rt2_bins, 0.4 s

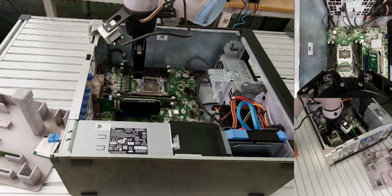R 329 -90 91, 0 0 -100, 100 -1 0, 64. Camera 810 -105 492, -67 7 -73, 2 100 8

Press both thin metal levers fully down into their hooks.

0 128 141 125 128 128 128 69
